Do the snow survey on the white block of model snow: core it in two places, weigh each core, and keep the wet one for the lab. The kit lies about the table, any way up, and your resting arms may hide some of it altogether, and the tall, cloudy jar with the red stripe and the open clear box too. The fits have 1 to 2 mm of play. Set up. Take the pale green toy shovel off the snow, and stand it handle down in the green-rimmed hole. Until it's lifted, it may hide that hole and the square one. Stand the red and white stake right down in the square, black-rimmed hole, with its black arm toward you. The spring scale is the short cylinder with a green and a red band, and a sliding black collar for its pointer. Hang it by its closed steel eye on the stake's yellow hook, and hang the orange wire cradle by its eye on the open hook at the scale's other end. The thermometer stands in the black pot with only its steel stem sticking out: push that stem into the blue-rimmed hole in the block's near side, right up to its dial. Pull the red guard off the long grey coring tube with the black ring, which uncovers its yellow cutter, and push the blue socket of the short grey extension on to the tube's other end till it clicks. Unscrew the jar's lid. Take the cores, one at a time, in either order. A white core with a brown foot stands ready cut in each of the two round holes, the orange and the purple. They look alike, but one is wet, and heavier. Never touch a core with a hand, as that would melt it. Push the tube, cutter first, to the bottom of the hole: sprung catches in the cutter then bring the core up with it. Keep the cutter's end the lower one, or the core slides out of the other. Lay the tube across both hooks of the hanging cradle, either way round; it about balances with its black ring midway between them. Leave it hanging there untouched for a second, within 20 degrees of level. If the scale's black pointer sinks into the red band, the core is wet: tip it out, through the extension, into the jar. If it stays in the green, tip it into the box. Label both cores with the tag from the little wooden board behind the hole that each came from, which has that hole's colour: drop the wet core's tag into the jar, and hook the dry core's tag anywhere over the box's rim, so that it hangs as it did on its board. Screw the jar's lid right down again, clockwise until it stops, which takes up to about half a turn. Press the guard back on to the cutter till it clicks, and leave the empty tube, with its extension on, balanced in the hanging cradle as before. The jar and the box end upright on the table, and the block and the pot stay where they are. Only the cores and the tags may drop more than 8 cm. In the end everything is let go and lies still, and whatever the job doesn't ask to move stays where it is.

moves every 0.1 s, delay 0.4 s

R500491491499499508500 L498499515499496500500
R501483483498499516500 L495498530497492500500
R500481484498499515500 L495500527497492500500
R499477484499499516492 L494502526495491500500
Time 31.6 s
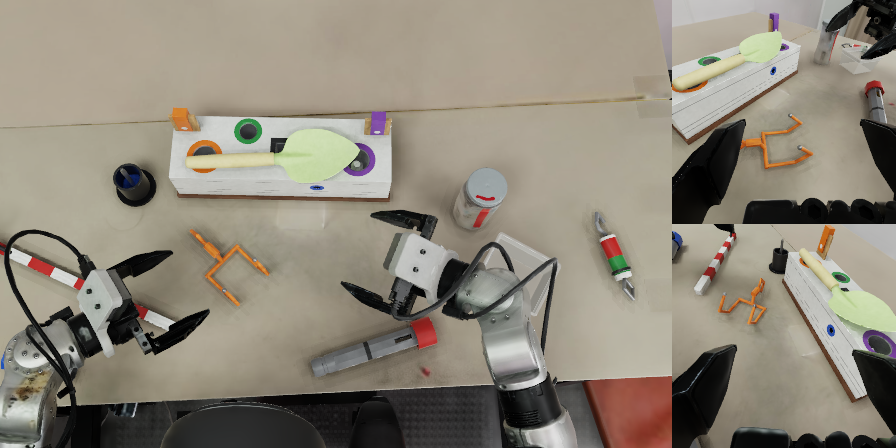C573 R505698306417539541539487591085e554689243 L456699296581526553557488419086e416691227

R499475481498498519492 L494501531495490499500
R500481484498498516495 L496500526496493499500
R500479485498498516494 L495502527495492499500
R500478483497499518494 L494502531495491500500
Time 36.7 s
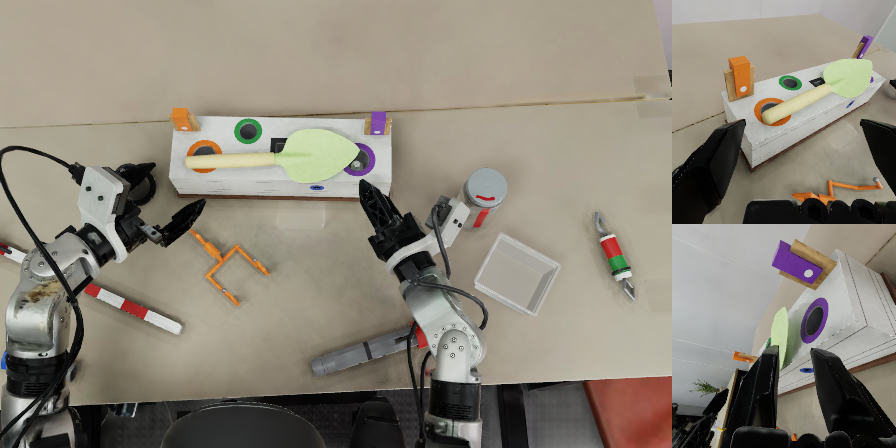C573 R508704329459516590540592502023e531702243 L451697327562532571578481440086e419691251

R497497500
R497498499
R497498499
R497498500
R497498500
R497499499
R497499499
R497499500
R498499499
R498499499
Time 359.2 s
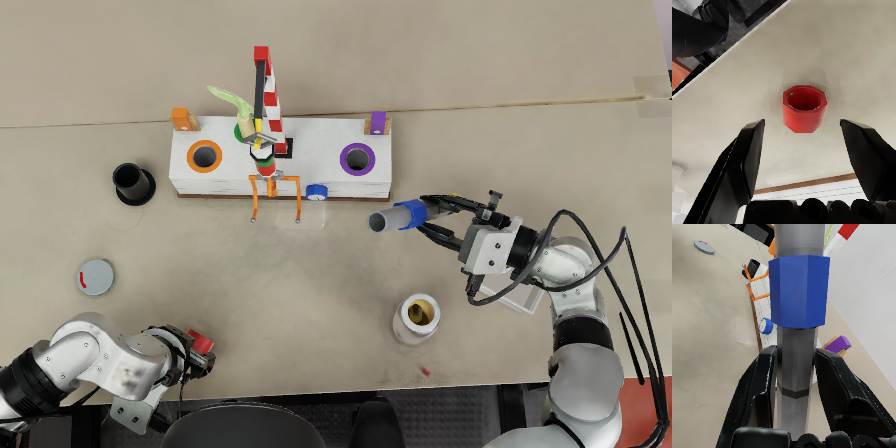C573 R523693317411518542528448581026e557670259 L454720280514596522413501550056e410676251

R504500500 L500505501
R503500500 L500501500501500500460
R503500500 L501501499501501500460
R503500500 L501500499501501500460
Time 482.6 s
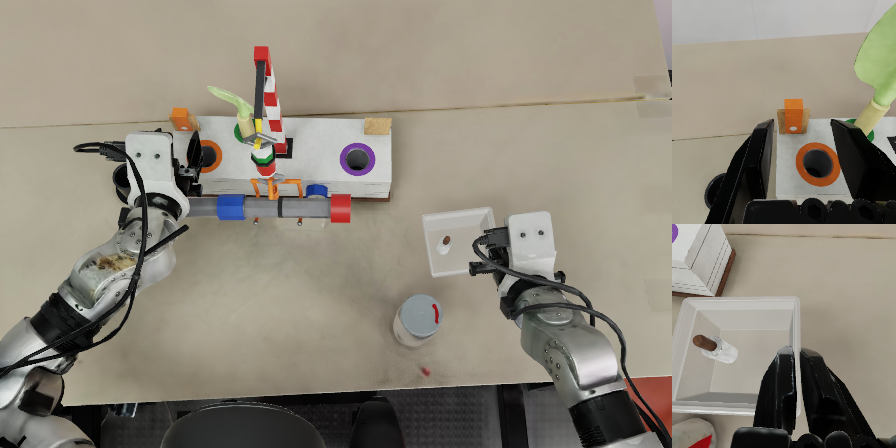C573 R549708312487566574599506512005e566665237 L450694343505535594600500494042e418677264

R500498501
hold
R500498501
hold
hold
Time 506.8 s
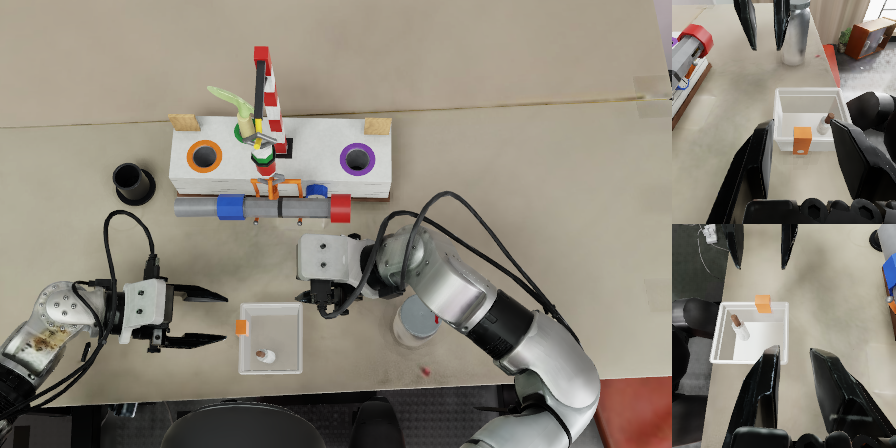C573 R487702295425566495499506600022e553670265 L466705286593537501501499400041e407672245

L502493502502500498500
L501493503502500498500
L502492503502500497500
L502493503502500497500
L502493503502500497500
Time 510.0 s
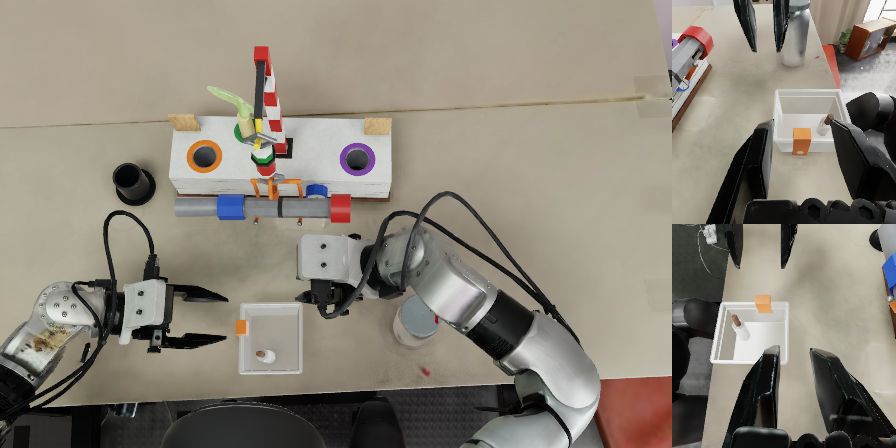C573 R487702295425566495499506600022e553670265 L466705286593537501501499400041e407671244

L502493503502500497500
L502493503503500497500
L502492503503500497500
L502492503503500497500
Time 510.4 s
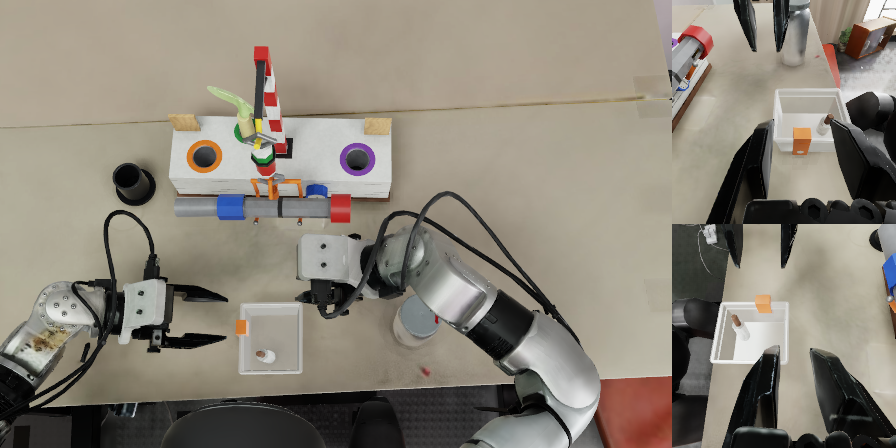C573 R487702295425566495499506600022e553670265 L466705286593538501501499400041e407671244

L502493503502500498500
L502493503502500498500
L502493503502500498500
L502493503502500497500
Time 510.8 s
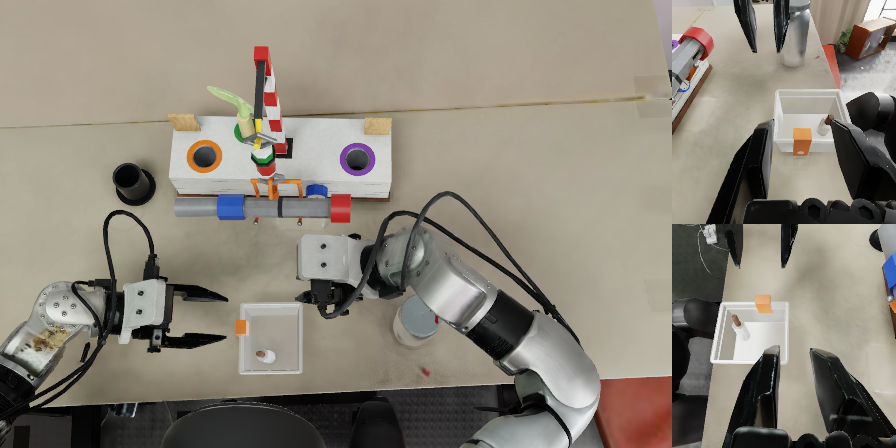C573 R487702295425566495499506600022e553670265 L466705286593537501501500400041e407671245

L502493502502500497500
L502494502502500498500
L501495502
L501495502
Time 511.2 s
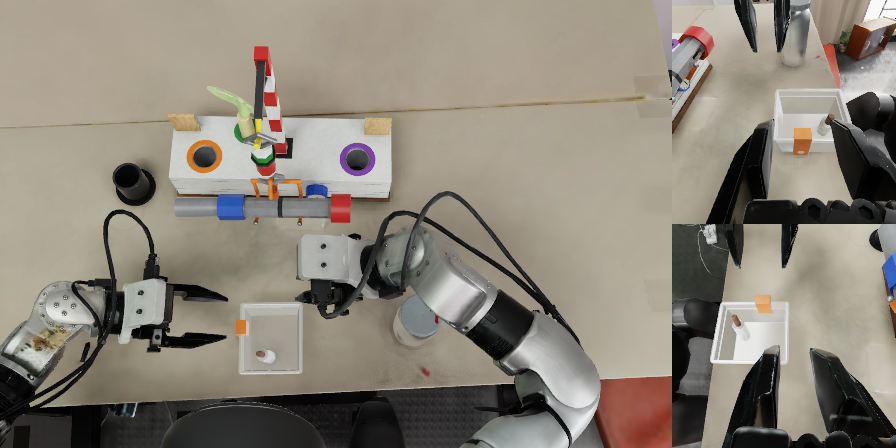C573 R487702295425566495499506600022e553670265 L466705286593538501501500400041e407671245

L501495502
L501495502
L501495502
L501495502
L501496501
L501497501
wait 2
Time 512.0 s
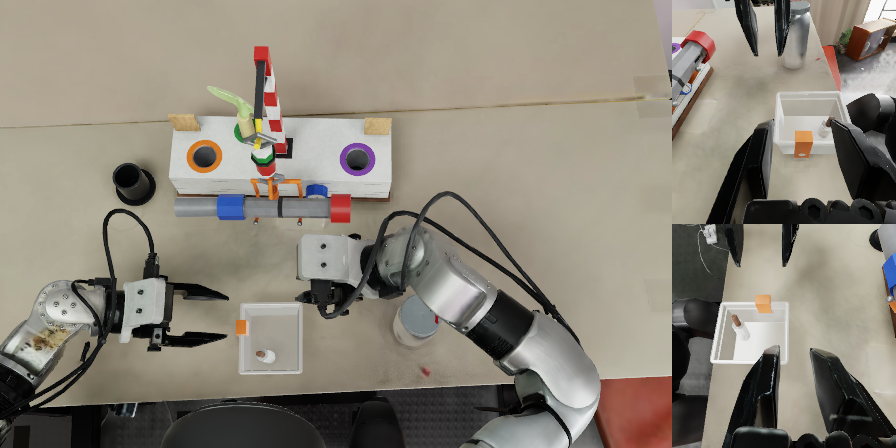C573 R487702295425566495499506600022e553670265 L467704286593537501501500400041e407671245

hold
hold
hold
hold
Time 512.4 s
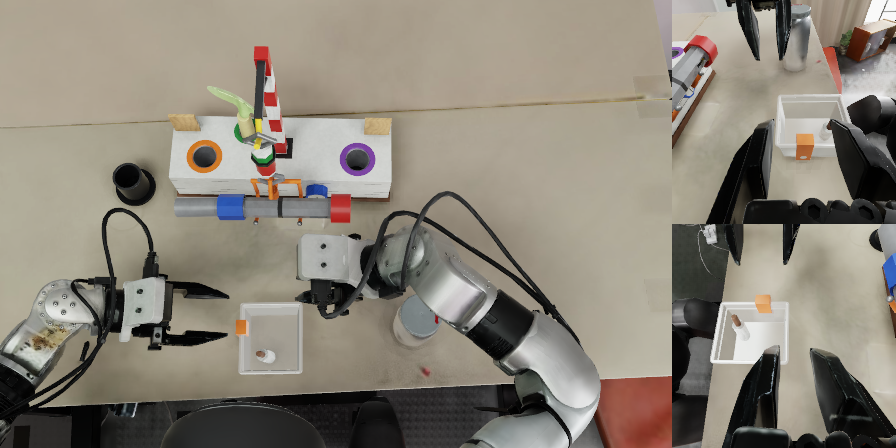C573 R487702295425566495499506600022e553670265 L467704286593536501501501400041e407671245

done
